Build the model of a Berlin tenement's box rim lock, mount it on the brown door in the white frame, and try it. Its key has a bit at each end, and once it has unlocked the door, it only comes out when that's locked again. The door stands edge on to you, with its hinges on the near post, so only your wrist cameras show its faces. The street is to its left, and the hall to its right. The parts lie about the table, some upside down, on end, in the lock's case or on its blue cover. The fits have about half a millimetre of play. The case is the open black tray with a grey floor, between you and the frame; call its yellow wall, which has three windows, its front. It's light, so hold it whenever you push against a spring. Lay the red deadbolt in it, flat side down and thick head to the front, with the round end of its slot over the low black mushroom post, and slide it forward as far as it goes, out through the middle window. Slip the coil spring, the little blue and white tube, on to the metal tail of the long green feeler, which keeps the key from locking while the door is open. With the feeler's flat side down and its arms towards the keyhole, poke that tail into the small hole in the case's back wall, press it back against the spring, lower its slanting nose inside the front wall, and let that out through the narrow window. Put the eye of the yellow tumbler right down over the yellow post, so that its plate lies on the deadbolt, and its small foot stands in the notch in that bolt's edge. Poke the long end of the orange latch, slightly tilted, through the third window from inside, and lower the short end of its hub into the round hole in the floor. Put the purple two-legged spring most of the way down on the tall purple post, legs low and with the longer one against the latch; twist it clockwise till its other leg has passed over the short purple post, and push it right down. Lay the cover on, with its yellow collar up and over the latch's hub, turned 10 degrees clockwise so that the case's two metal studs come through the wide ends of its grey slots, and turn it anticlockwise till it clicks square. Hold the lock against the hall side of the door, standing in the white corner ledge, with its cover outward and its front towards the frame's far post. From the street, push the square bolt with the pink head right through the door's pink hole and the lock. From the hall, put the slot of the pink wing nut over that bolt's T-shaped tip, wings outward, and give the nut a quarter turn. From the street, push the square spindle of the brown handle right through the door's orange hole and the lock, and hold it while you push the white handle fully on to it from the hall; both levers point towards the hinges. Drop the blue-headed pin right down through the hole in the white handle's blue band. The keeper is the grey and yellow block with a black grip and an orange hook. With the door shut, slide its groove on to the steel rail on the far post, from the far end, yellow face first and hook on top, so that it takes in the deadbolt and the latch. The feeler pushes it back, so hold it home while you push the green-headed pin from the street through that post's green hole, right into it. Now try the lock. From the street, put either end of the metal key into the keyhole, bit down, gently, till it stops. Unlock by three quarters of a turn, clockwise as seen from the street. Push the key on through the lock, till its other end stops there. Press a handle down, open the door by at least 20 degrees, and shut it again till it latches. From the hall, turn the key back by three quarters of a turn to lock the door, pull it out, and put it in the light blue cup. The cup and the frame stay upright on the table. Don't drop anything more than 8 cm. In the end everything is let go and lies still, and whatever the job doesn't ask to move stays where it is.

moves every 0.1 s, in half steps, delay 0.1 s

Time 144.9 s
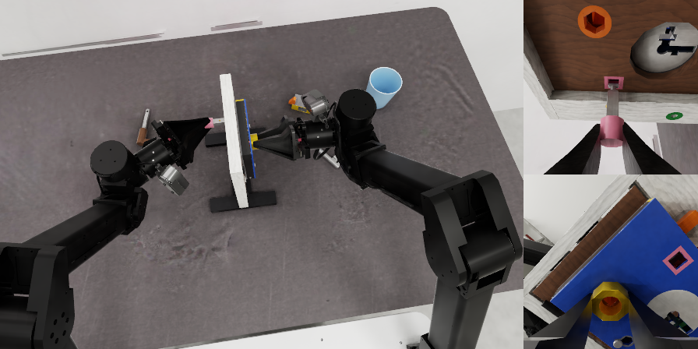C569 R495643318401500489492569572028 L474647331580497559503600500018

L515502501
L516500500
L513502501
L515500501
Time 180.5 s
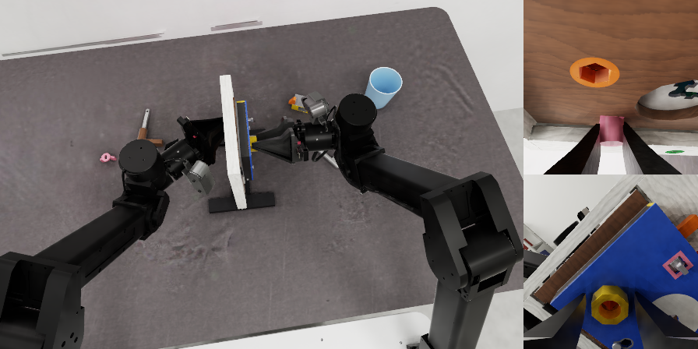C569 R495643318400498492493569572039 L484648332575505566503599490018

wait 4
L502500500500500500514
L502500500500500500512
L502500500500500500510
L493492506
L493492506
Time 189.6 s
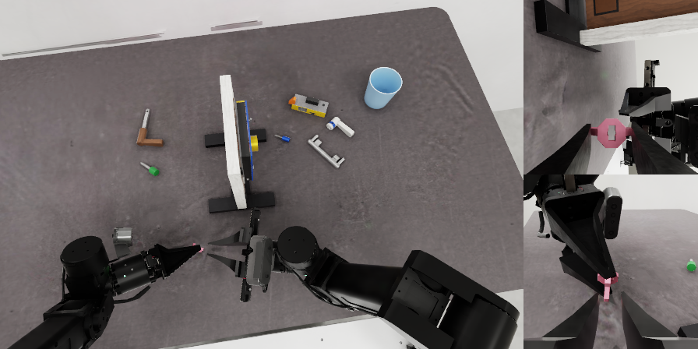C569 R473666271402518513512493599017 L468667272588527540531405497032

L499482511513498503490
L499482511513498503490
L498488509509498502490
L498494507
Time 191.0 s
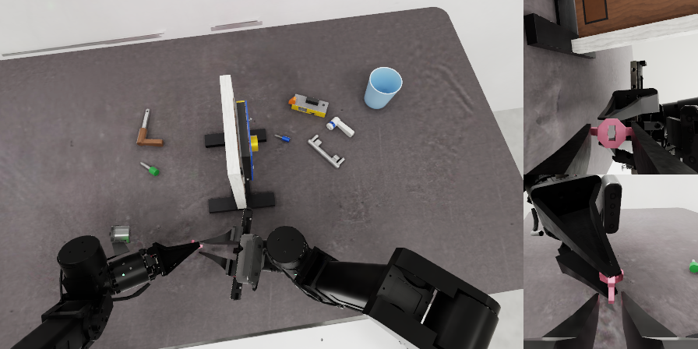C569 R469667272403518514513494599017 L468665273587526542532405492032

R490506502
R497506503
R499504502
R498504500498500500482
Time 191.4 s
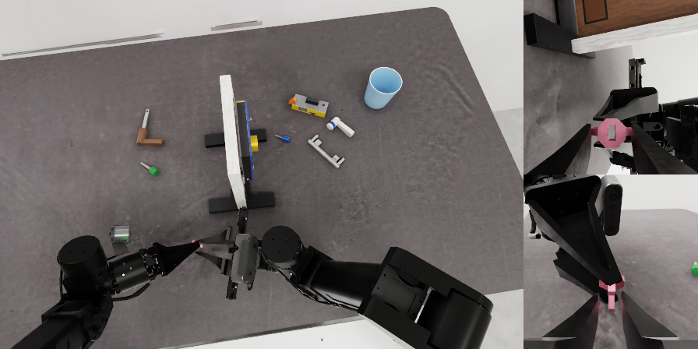C569 R467667272403518514513494599017 L468665273587526542532405492032

R499504502500500500482
R499504502500500500494
hold
hold
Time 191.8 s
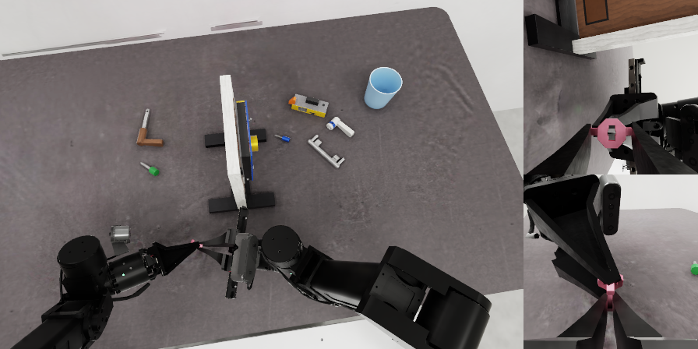C569 R467668272403517514514495599004 L468665273587526542532406492032

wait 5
L500500500
hold
L500500500500500500514
L500498500500500500511
L500500500500500500509
hold
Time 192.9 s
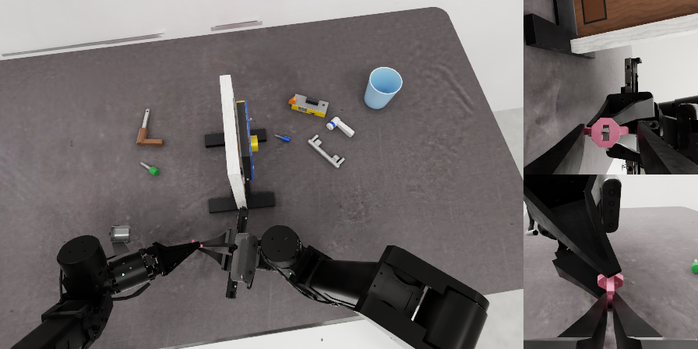C569 R467668272403518514514495599003 L468665273587525542531405492043

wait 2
L482498494
L468494487
L462492480
L463492476
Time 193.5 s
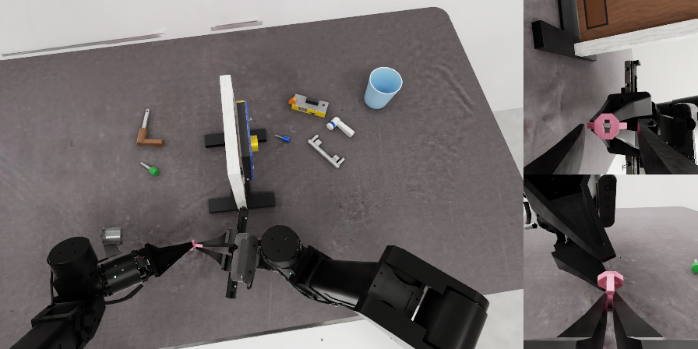C569 R467668272403518514514495599004 L464664272586526544532406492043

L477488498520510507500
L492484518540516513500
L497474540565520521500
L496468550579522526500
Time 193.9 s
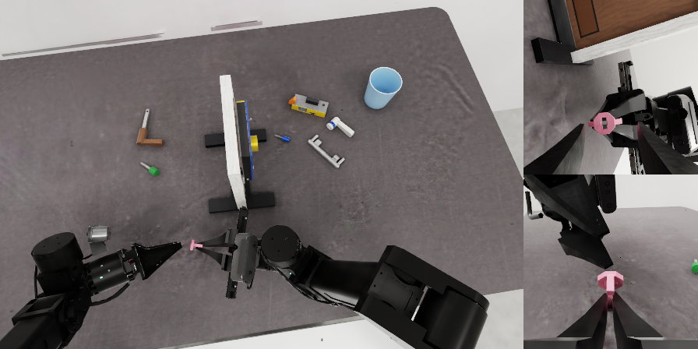C569 R467668272403518514514495599004 L460661274588523542536410476043

L495464557590524529500
L497466556592524531500
L499470556593522533495
L499472556593520533495
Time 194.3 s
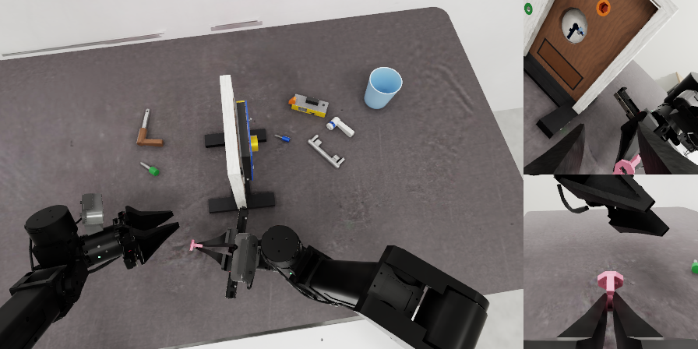C569 R467668272403518514514495599004 L459655284589517541543438434043

L504480557591516535500
L509486560592514537500
L514492565592510539500
L517496570590506540500
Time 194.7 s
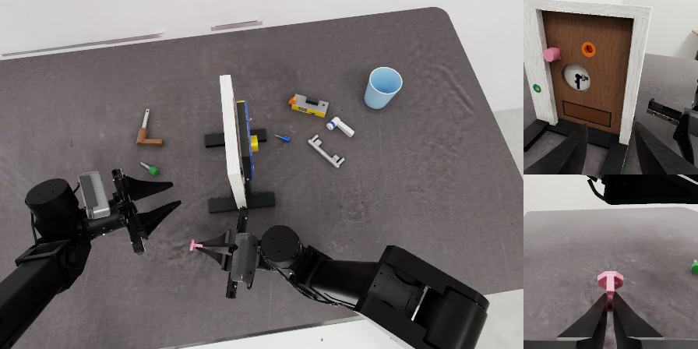C569 R467668272403518514514495599004 L460650296591513540540503408039

L522500573590502540500
L526502574589500542500
L532502572589496542495
L534500572588494540495
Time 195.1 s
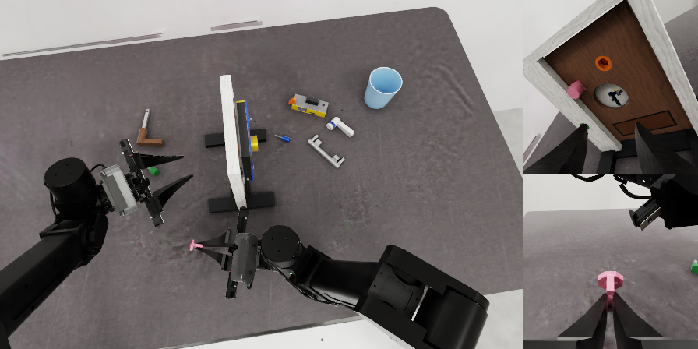C569 R467668272403518514514495599004 L465649310589511544529562427038

L537498567588492538500
L539494565588490538500
L536494555576490533500
L532496546566490527500
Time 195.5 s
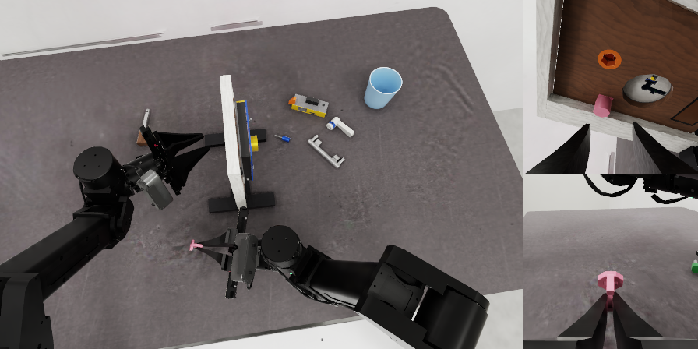C569 R467668272403518514514495599004 L473647321586504551511596474034

L530500538542492519500
L531502534523492511500
L519508520507494504500
L506514509
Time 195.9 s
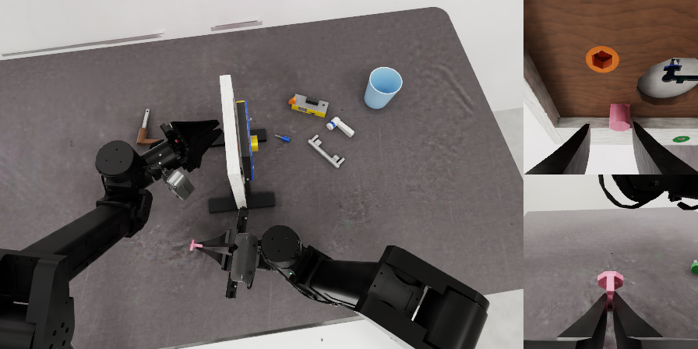C569 R467668272403518514514495599004 L480645327584498555501600502034

L498514507
L495514505494498499500
L495514505494498499500
L497510503
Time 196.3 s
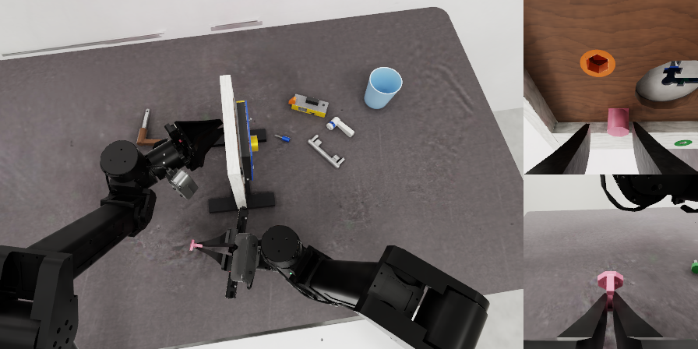C569 R467668272403518514514495599004 L480646328584498555500600503034

L499506502
L500504502
hold
hold
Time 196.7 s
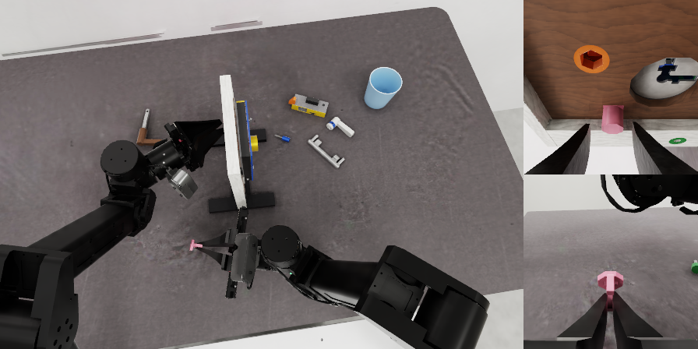C569 R467668272403518514514495599004 L480647328583499555500600501034

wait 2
L505500505507496502500
L509502512514494505500
L511500512512494505500
L511496510507498502500
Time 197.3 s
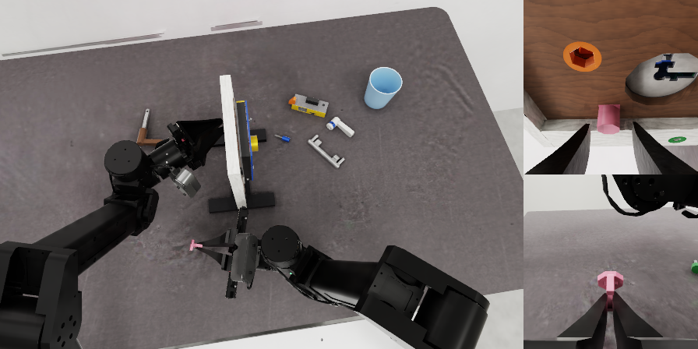C569 R467668272403518514514495599004 L481648330582499557499600504034

L512494507
L510498508
L507502504
hold
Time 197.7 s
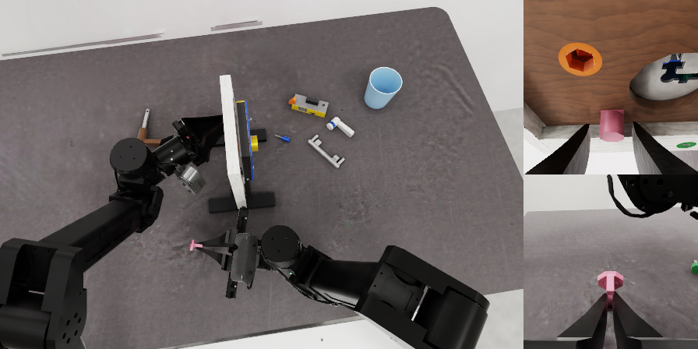C569 R467668272403518514514495599004 L482647331582498558498600506034

L502500500502500501466
L500500500502500501466
L500500500502500501480
L500500500502500500483
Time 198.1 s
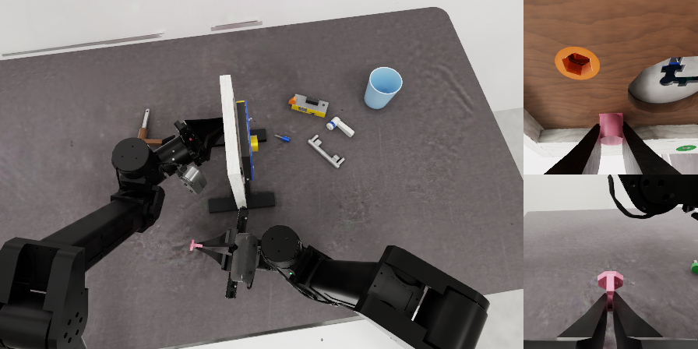C569 R467668272403518514514495599004 L483647331582498558498600506017

L500500500502500500483
L500500500500500500483
hold
hold
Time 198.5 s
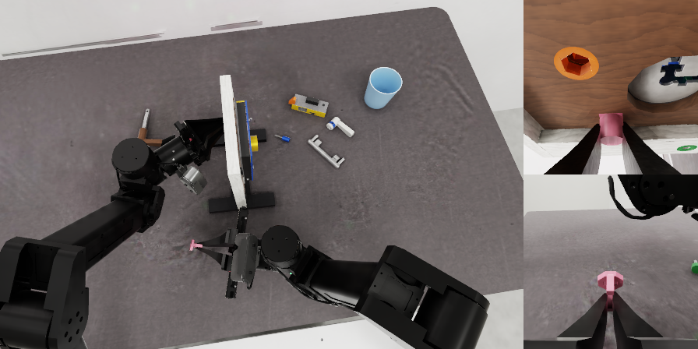C569 R467668272403518514514495599004 L483647331582498558498600507017

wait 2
R524502515506502492496
R548502529513504486497
R578508540519504477496
R594514539522502472497
R598506546530500470497
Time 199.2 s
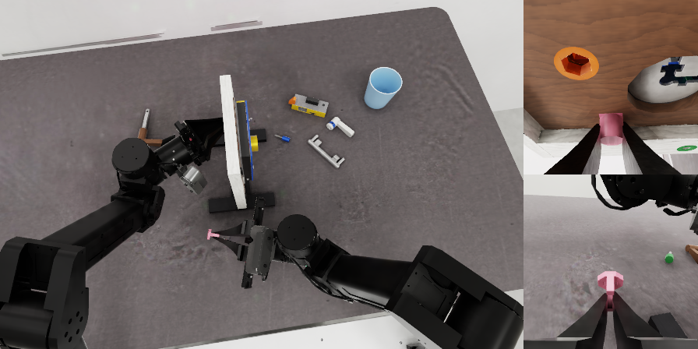C569 R478668279405525520517484597004 L483647331582498558498600507017

R595498551538498472497
R578478565548498478497
R562464575555498482497
R547446583561498487497
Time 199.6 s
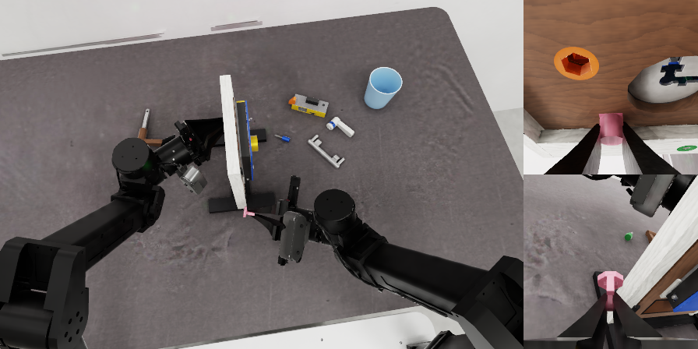C569 R494665291410532530515457589004 L483647331582498558498600507017

R541438583563498489497
R537434582563500487496
R539432581562502485496
R541432581562502485496
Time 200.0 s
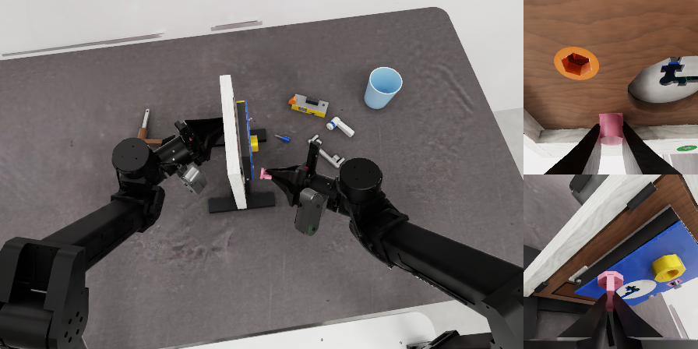C569 R503653309413524544512424564004 L483647331582498558498600506017

R544432580562502483496
R541436583566500482496
R536442586571500480496
R498492575565486488496
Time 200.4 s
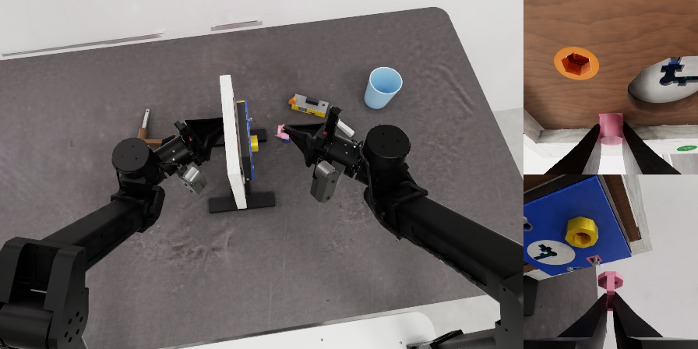C569 R510641323416513553506406533004 L483647331582498558498600506017

R463536559557472496496
R445560526537468499497
R448550507527472502496
R448522496515484502497
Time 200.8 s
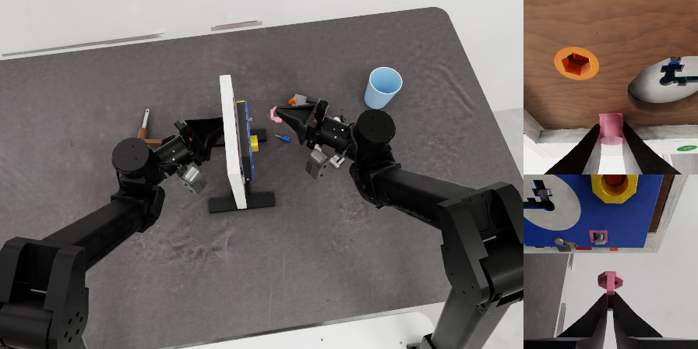C569 R506646336410498543500400496004 L483647331582498558498600506017

R451510492504492501497
R470502495
R490508502
R502512508
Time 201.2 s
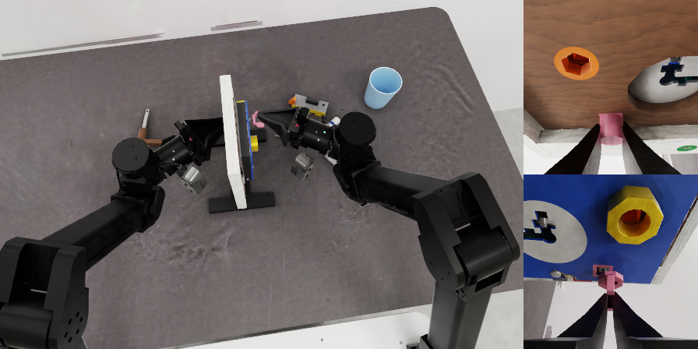C569 R498647334407495536502401490004 L483647331582498558498600506017

R501512506
R501512506
R501510504
R501508504
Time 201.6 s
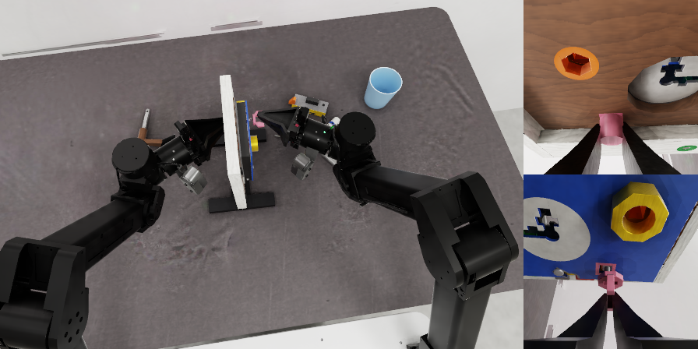C569 R498648335407495537502400490004 L483647331582498558498600506017

R500506502
R500504502
hold
hold
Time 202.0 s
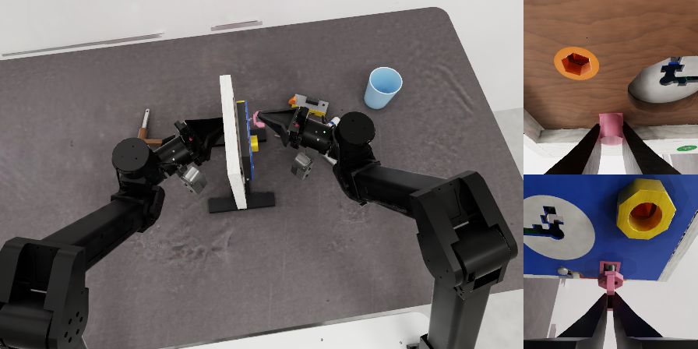C569 R498649335407496537501400492004 L483647331582498558498600506017

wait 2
R498500499500500502496
R496498499
R496496499
R498496499
hold
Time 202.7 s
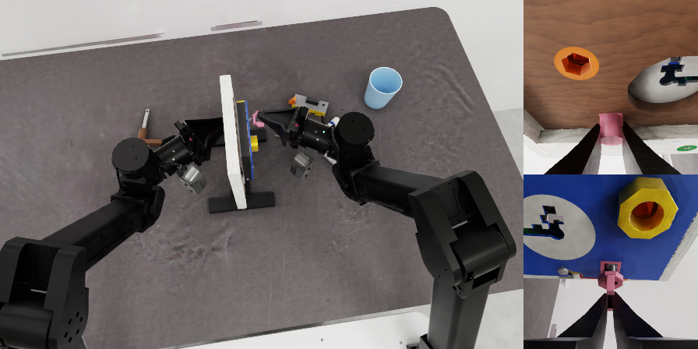C569 R498649335407495537502400492004 L483647331582498558498600506017

hold
R498498499
R497498497502500501497
hold
hold
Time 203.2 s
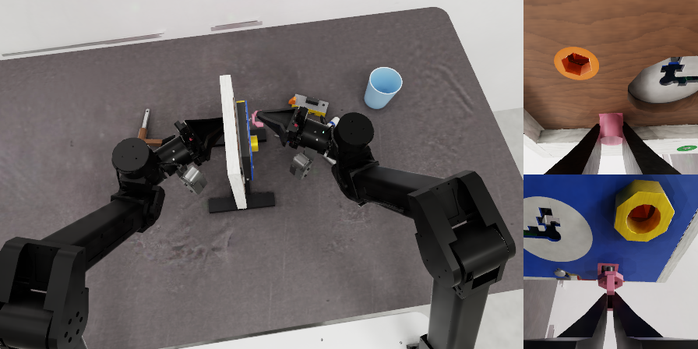C569 R497648335407494537502400491004 L483647331582498558498600506017

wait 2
R496500499
R491500498
R487500499
R485500498
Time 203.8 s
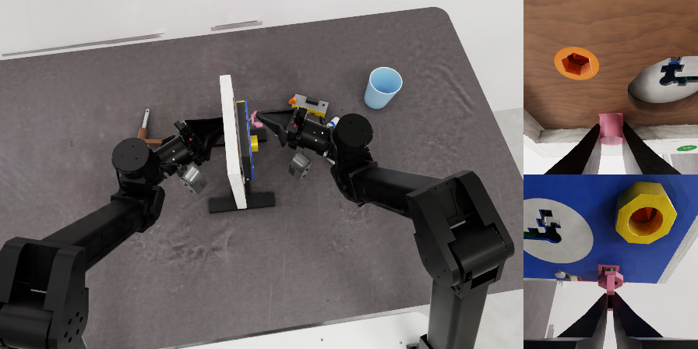C569 R497648335408494538503400491004 L483647331582498558498600506017

R485500498
R500500500
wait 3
R496500499
R496500499500496498497
hold
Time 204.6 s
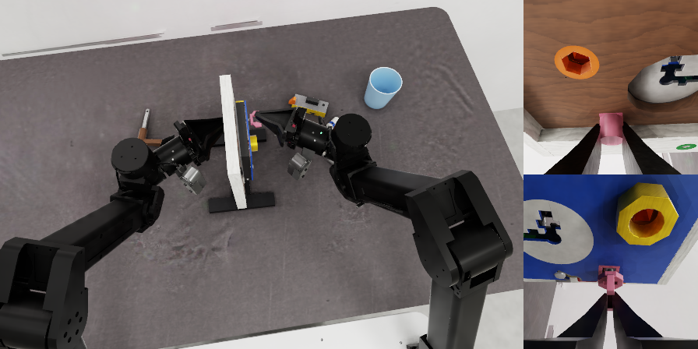C569 R496648335407494537503400491004 L483647331582498558498600506017

R497502497
R499500496
R500496498
R500496500
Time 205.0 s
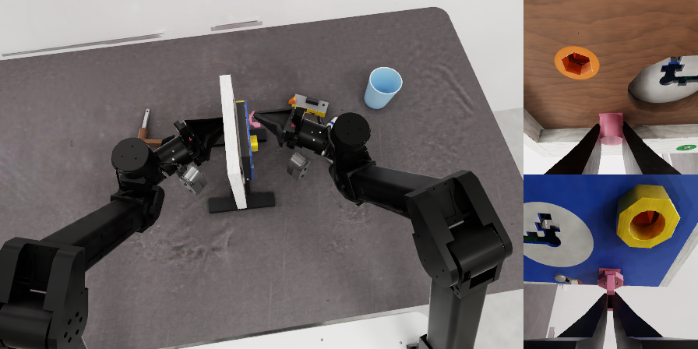C569 R496648335407495537502400491004 L483647331582498558498600506017

R499498502
R500500502
R500504500
R501500498
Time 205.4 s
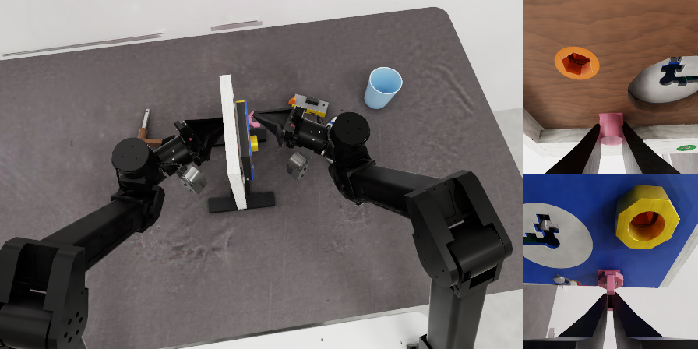C569 R496648335407495537502400491004 L483647331582498558498600506017

R501496496
R501496498
R500496502
R496498501
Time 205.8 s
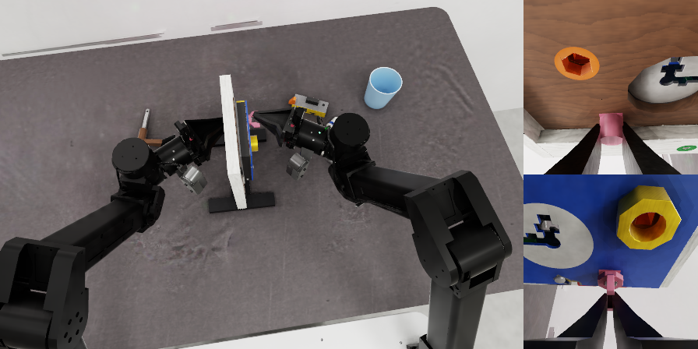C569 R496648335407495537502400491004 L483647331582498558498600506017

R493500498
R491500498
R489500499
R491500498
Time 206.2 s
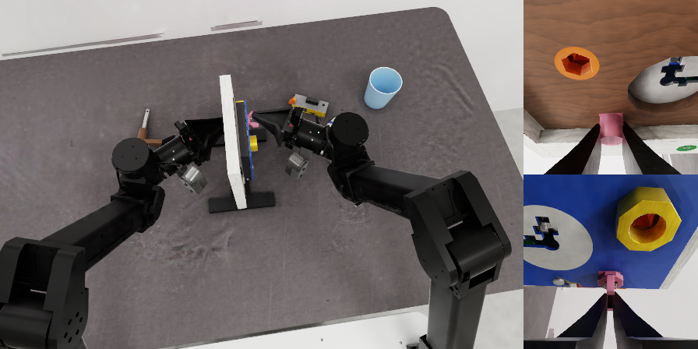C569 R495648335407495537502400491004 L483647331582498558498600506017

R493500498
R494500499
R494500499
R496500499
R495500497
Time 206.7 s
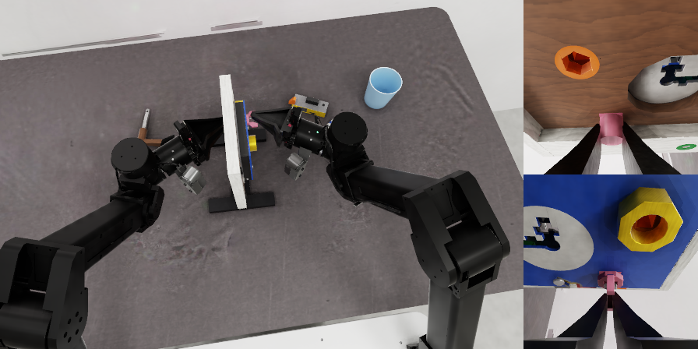C569 R495648335407495537502400491004 L483647331582498558498600506017

R495500497
R496500499
R496502499481498498497 L502498500
R495502497464498496497 L504498501
R497508495428498493497 L506500499
R497510495401498490497 L506500499
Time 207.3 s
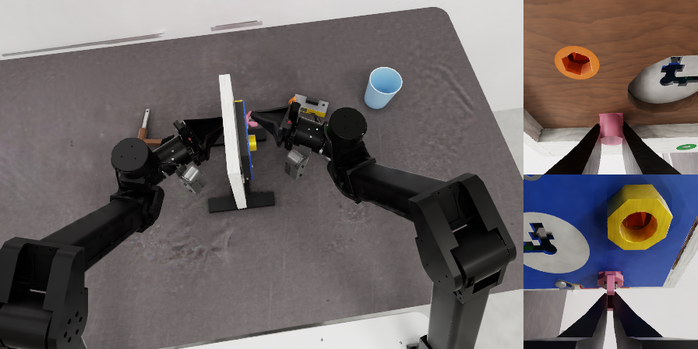C569 R494649335407499537501400500004 L483647332581498558498600506017

R498512492386498489497 L506500499
R499512488384498489497 L507500496
R502510483386496489497 L507500494
R502508481387496491497 L507500496
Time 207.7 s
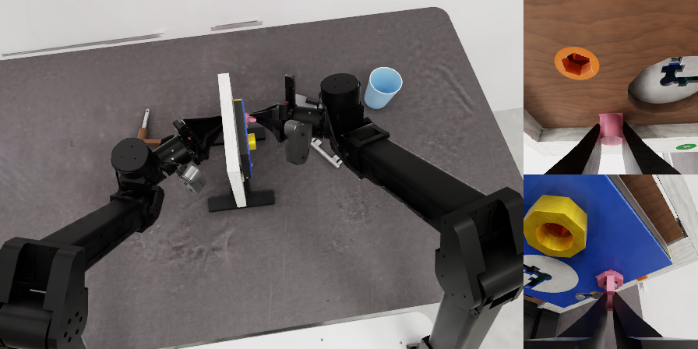C569 R494650335409532525493426567004 L482647332580498559498600506017

R501506479388498490497 L507500496
R502502477388498490497 L505500497
R502500481429498495497 L505500497
R502500483469500501497 L507500494
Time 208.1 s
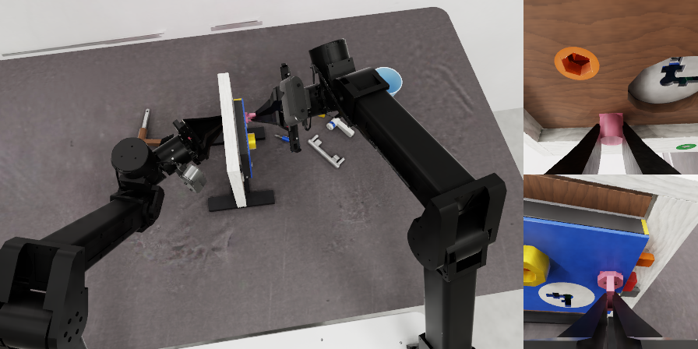C569 R494650334412547500489479597004 L482647332580498560498600506017

R499498488491498504497 L505500495
R498498490493498504497 L503500495
R498496490493498504497 L503500495
R498496490495496503497 L503500495
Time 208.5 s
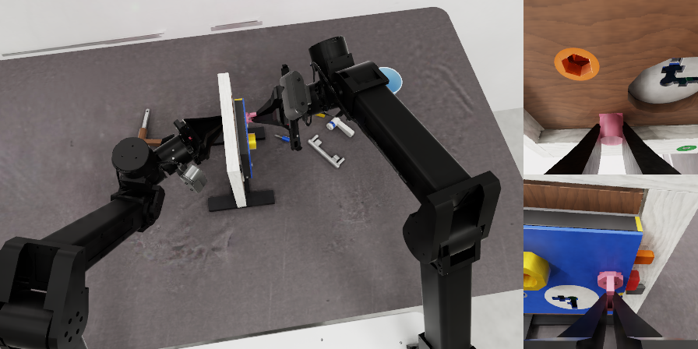C569 R495650333412547496490490599004 L482647332580498559498600506017

R498496490497496505497 L503500495
R498498490497496505497 L503500495
R498496492 L503500495
R499496494 L503500497
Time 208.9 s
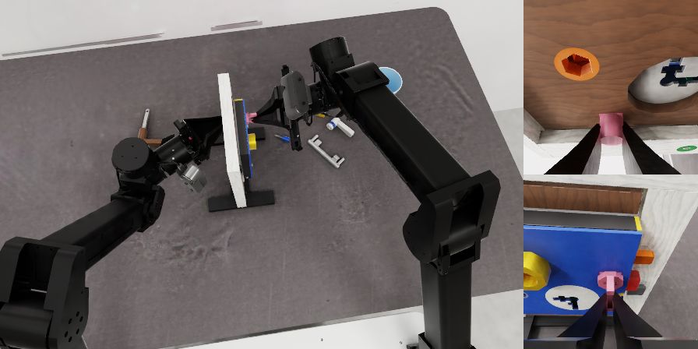C569 R495650333411546495490491599004 L483647332581498559498600506017

R497498495
R497498497
R497498497
R497496497
R497496497
R497498497
R496500499500500500497
R498500499500500500514 L500500500500500500514
R498500499500500500510 L500500500500500500511
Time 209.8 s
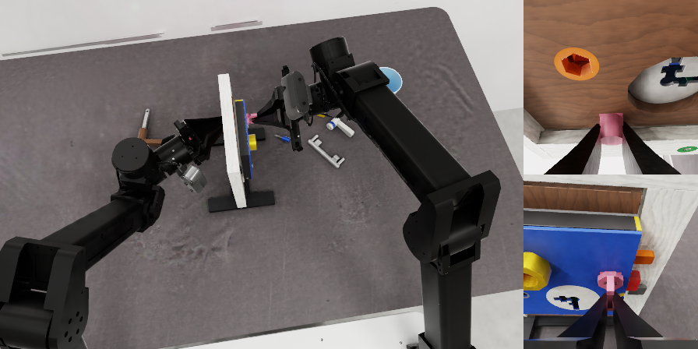C569 R495650332411546494489492599005 L483647332581498559498600506018

R498500500502500500506 L500500500500500500508
R503498514506504499500 L490496509502494500500
R503498514506504499500 L490496509502494500500
R503498514505504497500 L490496509502494500500
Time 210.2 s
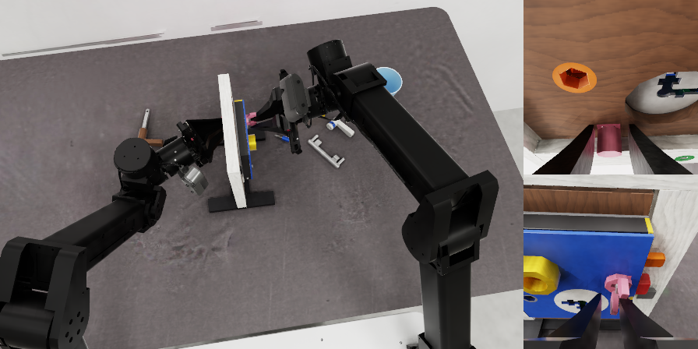C569 R494650330411545492488494599013 L484648331583499556498600506027

R524490513505504497500 L469498491502494500500
R542482512505504497500 L447500476502494500500
R552480510 L434508506475484490500
R554478511 L429512544451472477500
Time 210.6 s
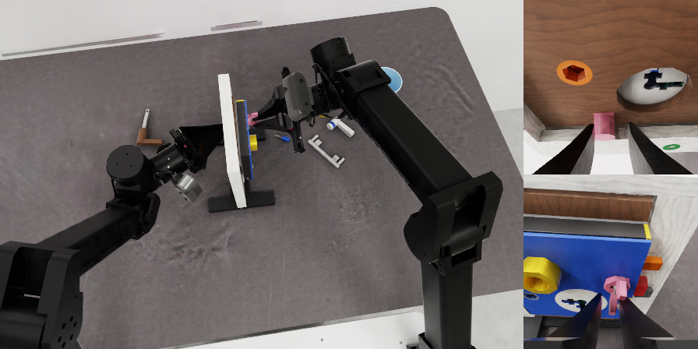C569 R495649331411546492487492599013 L481649328582499557498600505027

R537490507 L430528567428460468500
R522500505 L429538573421454464500
R514502505 L427544570421448462500
R512502505 L423548562422446460500
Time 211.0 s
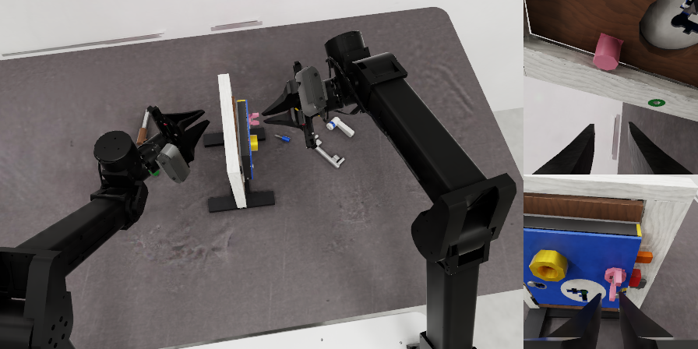C569 R501646331411545493488492599013 L469653339569512571520592466027

R512502507 L416556554424442459500
R512502507 L414556546426440459500
R512502507 L412554534430436460500
R510504506 L411554524433434461500
